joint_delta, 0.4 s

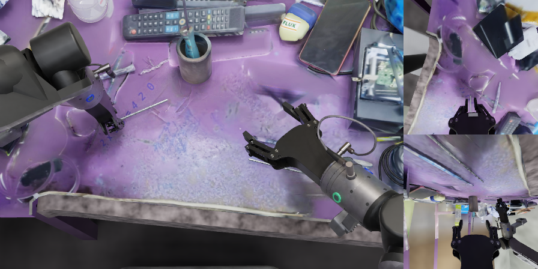R joints 81 69 -127 -127 -108 4 27, 393 -104 134, 69 52 -50, -60 80 0, 69. L joints -84 35 114 -81 120 -48 25, 445 150 22, 7 -16 -99, 91 40 0, 18. Camera 151 9 851, 30 -1 -95, -1 -100 1

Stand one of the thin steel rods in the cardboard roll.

R500500500500500500500501 L509495501507500506495493
